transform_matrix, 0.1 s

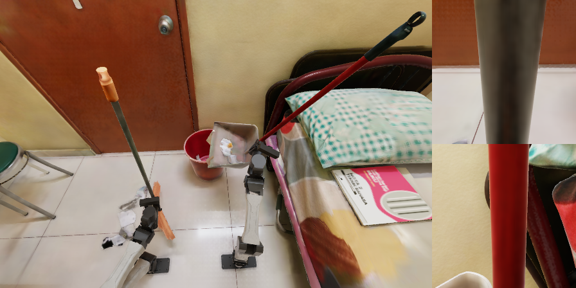R 457 -357 533, 91 -39 15, -31 -88 -36, 16. L 305 228 224, 95 20 -24, 18 -98 -13, 15. Camera -86 -115 1209, 62 -3 -78, -5 -100 0
right matrix: -0.267 -0.314 0.911 0.457 -0.283 -0.878 -0.386 -0.357 0.921 -0.361 0.146 0.533; gripper: 0.016
left matrix: 0.257 0.177 0.950 0.305 -0.080 -0.976 0.203 0.228 0.963 -0.129 -0.237 0.224; gripper: 0.015

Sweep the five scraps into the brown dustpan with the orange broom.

right matrix: -0.399 -0.416 0.817 0.490 -0.230 -0.817 -0.528 -0.374 0.887 -0.399 0.231 0.534; gripper: 0.000
left matrix: 0.273 0.353 0.895 0.305 0.027 -0.933 0.360 0.269 0.962 -0.074 -0.264 0.227; gripper: 0.000
